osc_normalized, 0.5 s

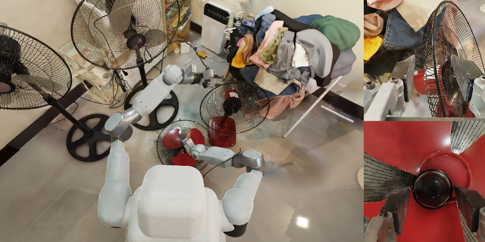R 465 -34 77, 37 31 -88, 64 -77 0, 52. L 673 -217 643, 22 -89 -39, -97 -15 -21, 41. Camera -2 -15 1505, 44 0 -90, 4 -100 1

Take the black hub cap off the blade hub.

[-0.030, -0.042, 0.195, -0.002, 0.004, -0.004, 0.30, 0.000, 0.000, 0.000, 0.000, 0.000, 0.000, 0.19]
